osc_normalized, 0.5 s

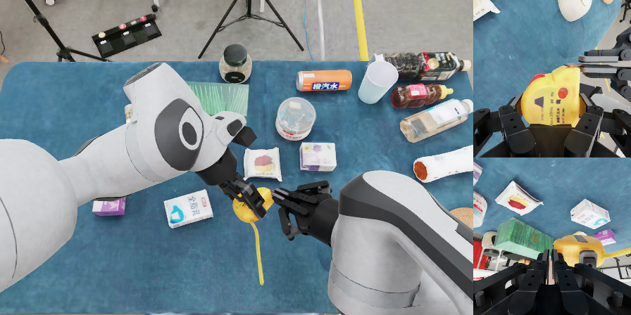R 411 -76 211, 42 65 -64, -84 54 0, 4. L 391 -15 181, -35 -55 -76, -41 -65 65, 66. Camera 235 -21 839, 36 7 -93, 15 -99 -1

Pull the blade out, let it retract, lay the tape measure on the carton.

[0.530, -0.345, 0.010, 0.000, 0.000, 0.000, 0.99, 0.009, -0.002, 0.001, 0.001, 0.000, 0.005, 0.40]
